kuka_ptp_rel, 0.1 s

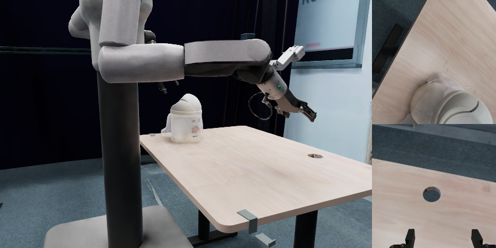R joints -11 8 23 -97 -11 29 41, 458 -328 161, 78 20 -59, 24 -97 -1, 70. L joints 48 59 -21 -131 -137 31 49, 257 240 223, 29 -42 -86, 46 -73 51, 70. Camera -142 -906 290, 38 91 -20, 92 -38 0

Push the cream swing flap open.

L: PTP_REL {A1 -3.62, A2 1.22, A3 4.49, A4 -0.65, A5 -1.29, A6 -3.94, A7 2.08}
